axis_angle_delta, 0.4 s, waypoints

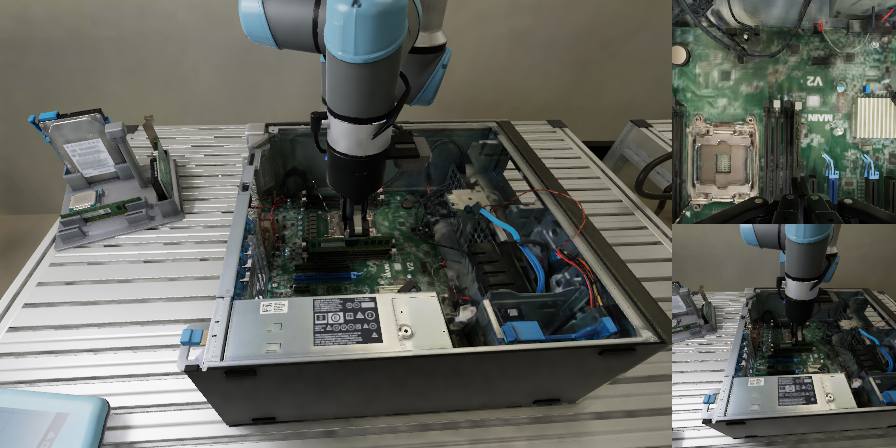R 412 -32 73, 1 -1 -100, 100 -1 1, 2. Camera 761 -85 469, -69 6 -72, 7 100 1

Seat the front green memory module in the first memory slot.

position: 0.0 0.0 -0.7; rotation: 0.57 0.29 -0.77 0.1; gripper: 0.0
